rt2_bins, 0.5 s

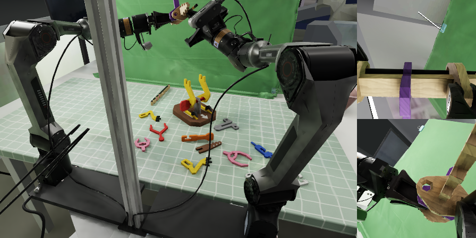R 329 -27 427, 56 77 31, 54 -62 57, 5. L 403 67 402, 49 -86 11, 85 44 -28, 8. Camera -390 -207 531, 81 25 -54, 29 -96 0

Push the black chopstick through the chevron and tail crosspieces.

0 128 128 127 127 131 128 216 128 127 128 128 128 128 255
